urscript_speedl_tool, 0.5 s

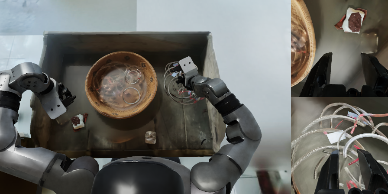R 153 625 299, -20 79 58, 90 -10 43, 23. L -273 536 159, 7 99 -12, -86 0 -52, 38. Camera 665, 0 95 32, 100 0 0

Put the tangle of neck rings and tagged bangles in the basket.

speedl(in_tool([-0.001, 0.002, 0.001, 0.01, 0.00, 0.00]), a=5) # right
rq_move(255) # right
speedl(in_tool([0.000, 0.000, 0.000, 0.00, 0.00, 0.00]), a=5) # left
rq_move(134) # left
